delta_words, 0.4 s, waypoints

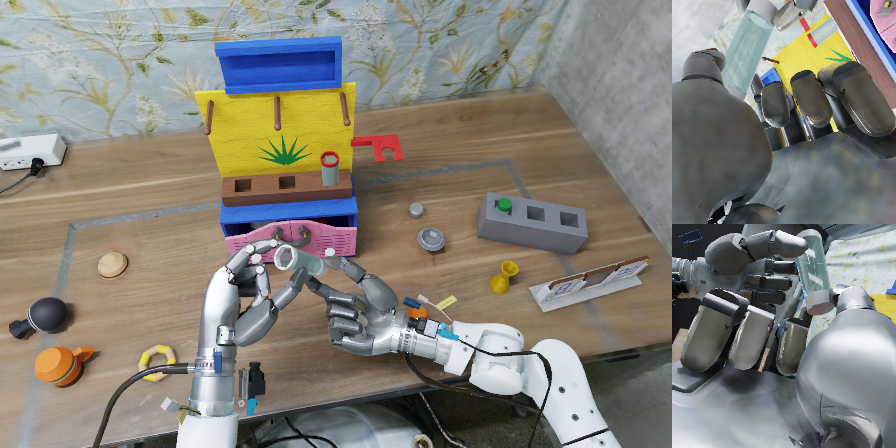R -24 545 308, -60 -77 22, 80 -58 14, 24, tips -52 -143 235, -51 -179 236, -22 -139 139, -2 -145 133, 13 -153 127. L -55 502 293, 87 -11 47, -48 0 88, 28, tips -52 151 217, -53 192 218, -21 150 135, -3 156 125, 14 163 110. Camera 793, 0 82 58, 100 0 0

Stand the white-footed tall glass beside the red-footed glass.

R right 36 down 33 near 1 tipaway 4 ccw 1 tipright 3 open 20t495509502i497492502 L down 3 away 1 tipaway 0 close 28r500500500
